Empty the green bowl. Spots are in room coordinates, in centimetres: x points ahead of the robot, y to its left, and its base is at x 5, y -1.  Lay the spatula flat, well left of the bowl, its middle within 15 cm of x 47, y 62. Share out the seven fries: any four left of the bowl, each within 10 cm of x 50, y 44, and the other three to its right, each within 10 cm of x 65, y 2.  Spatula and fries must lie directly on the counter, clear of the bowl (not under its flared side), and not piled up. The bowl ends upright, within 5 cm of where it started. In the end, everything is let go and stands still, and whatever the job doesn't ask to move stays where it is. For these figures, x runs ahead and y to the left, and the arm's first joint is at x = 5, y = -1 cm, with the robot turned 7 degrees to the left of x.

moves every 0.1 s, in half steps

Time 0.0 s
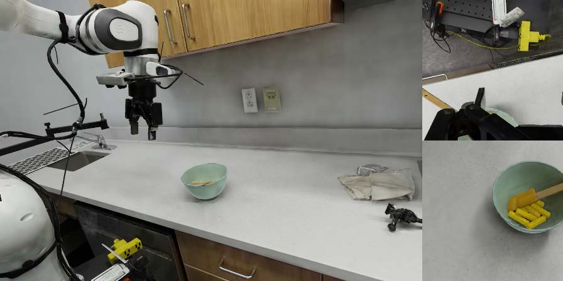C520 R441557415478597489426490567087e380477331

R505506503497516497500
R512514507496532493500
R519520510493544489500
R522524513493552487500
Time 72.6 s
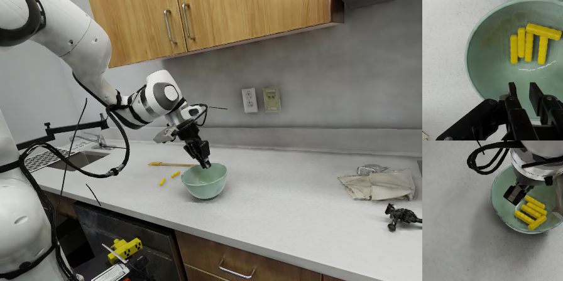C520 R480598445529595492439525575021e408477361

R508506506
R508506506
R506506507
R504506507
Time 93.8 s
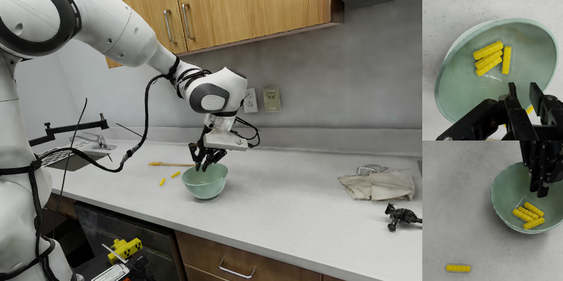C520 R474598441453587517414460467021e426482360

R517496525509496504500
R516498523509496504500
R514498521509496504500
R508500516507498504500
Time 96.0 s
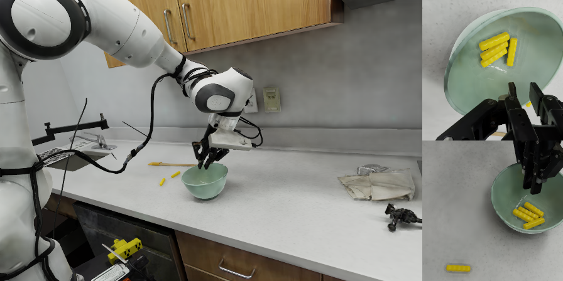C520 R475598444451585520416460463021e429484361

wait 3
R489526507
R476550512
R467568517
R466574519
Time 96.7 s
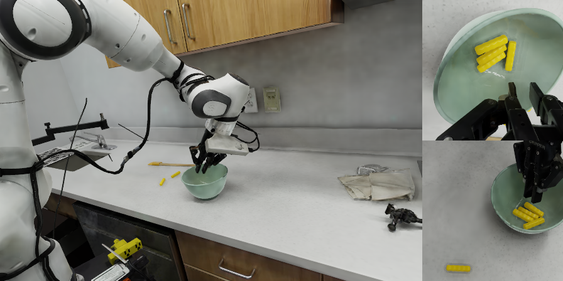C520 R473601444451585520416460463021e429484362

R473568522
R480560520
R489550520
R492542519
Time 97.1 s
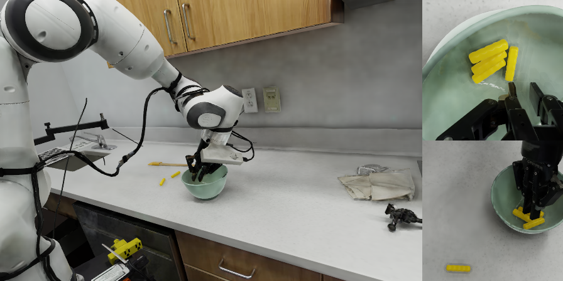C520 R467610446451585519416460464021e431485363

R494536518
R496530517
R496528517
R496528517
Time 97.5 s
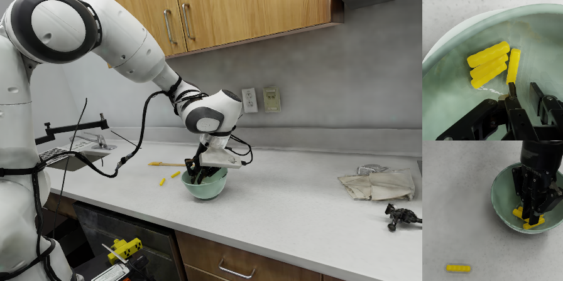C520 R466612446451585519416459464021e431485364

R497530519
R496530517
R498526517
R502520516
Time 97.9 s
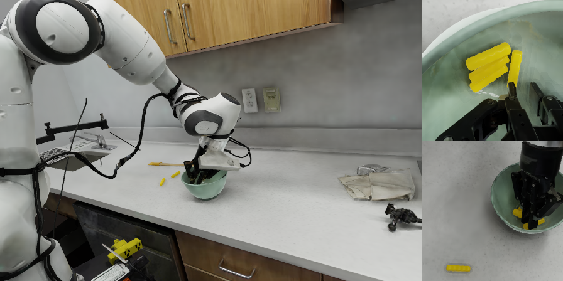C520 R465615447451585519416459464021e432486364

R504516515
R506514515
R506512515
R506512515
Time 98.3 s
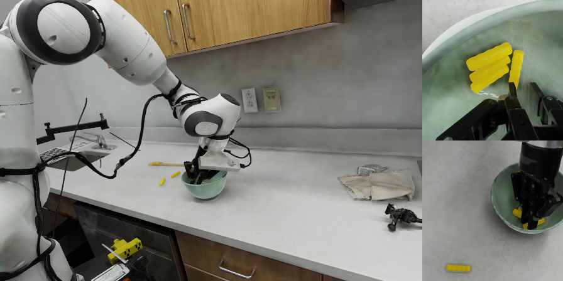C520 R465615447451585519416460464021e432486365

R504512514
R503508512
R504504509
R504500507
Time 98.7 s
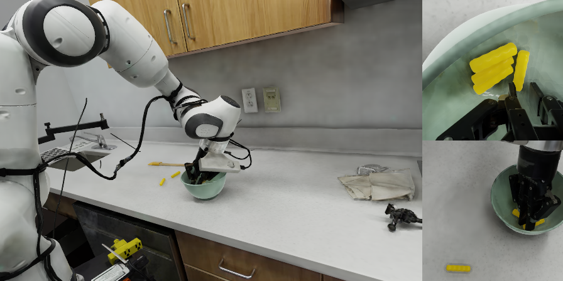C520 R465617448451585520416460464021e434487365

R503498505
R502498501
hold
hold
